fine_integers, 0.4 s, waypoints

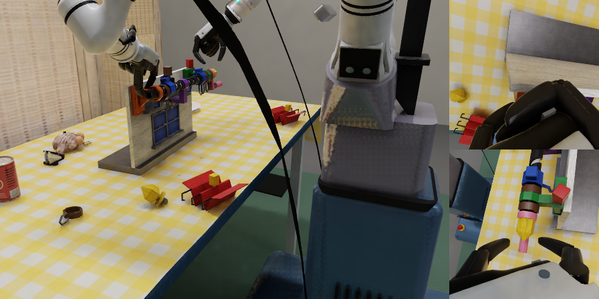R 442 -188 228, -30 50 -81, 95 17 -25, 38, tips -7 71 134, -6 129 141, -14 89 85, -32 88 81, -51 93 79. L 454 150 196, -1 -18 -98, 18 -97 18, 14, tips 13 77 132, 15 115 138, 20 86 84, 37 87 77, 55 94 72. Camera -49 878 391, 36 -86 -35, -92 -39 0
44169,-18780,22799,-16977,-18787,-2437,3758,-734,7062,13392,-569,12948,14094,-1387,8862,8548,-3188,8800,8114,-5110,9347,7882,45425,14959,19634,29489,2677,-350,1373,1333,7677,13161,1543,11521,13762,2019,8614,8378,3739,8738,7726,5548,9410,7247

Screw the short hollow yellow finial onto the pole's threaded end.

44160,-18772,22786,-16989,-18790,-2441,4263,-736,7080,13388,-568,12895,14081,-1385,8862,8541,-3188,8800,8113,-5107,9348,7868,46292,16002,18709,29802,3197,-104,0,1336,7650,13170,1543,11524,13764,2019,8614,8377,3739,8738,7725,5551,9409,7255
